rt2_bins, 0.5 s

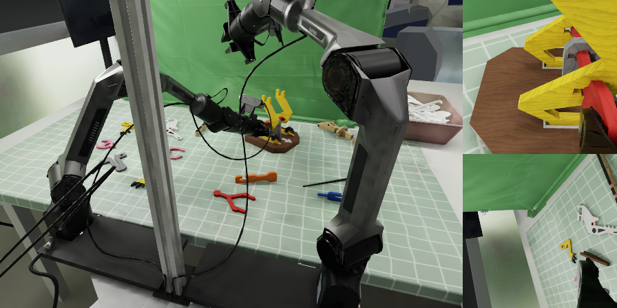R 360 30 364, 60 60 -53, -28 -46 -84, 23. L 476 -52 79, 81 -39 -44, -44 -90 0, 8. Camera -390 -207 531, 81 25 -54, 29 -96 0

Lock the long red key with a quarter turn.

0 128 128 128 128 128 128 196 119 135 127 128 128 124 255
